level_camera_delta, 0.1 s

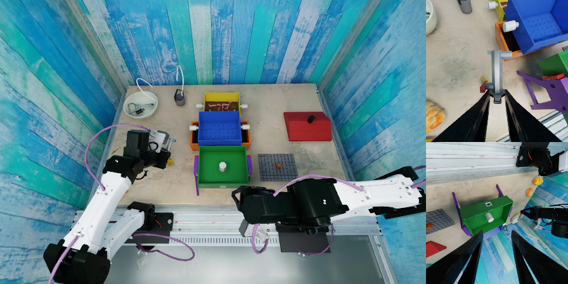R 69 591 152, -49 78 39, -86 -51 -7, 42. L -205 700 346, 29 79 54, 94 -12 -33, 24. Camera 852, -2 87 49, 100 2 0

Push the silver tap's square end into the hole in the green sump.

R491494502501502509499 L528482493515526497476
